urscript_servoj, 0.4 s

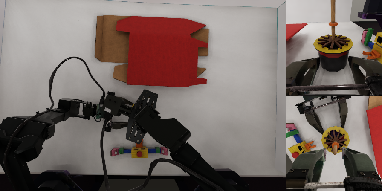R joints 44 12 13 -178 -62 155, 280 -3 163, -1 7 -100, 93 -37 -3, 31. L joints -10 46 33 88 -74 -12, 282 30 33, -11 -96 -26, -99 11 0, 65. Camera 298 -4 854, 7 -1 -100, -1 -100 1
servoj([0.7676, 0.2158, 0.2281, -3.1028, -1.0810, 2.7088]) # right
rq_move(133) # right
servoj([-0.1710, 0.8100, 0.5829, 1.5439, -1.2899, -0.2031]) # left
rq_move(0) # left

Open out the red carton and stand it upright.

servoj([0.6844, 0.1149, 0.2740, -3.0065, -1.0732, 2.5822]) # right
rq_move(129) # right
servoj([-0.0427, 0.7285, 0.6159, 1.6916, -1.3234, -0.2508]) # left
